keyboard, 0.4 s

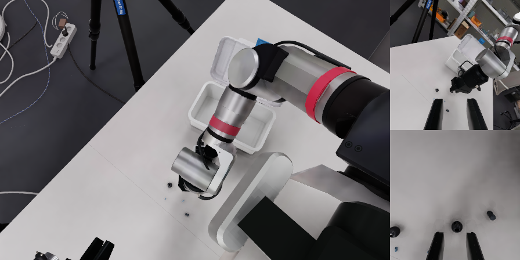R 11 907 112, -1 100 1, 100 1 -4, 27. L -200 668 -51, 36 30 88, 78 -61 -12, 28. Camera 940, 0 95 31, 100 0 0

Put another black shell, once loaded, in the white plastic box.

R> d1 f6 L> x1
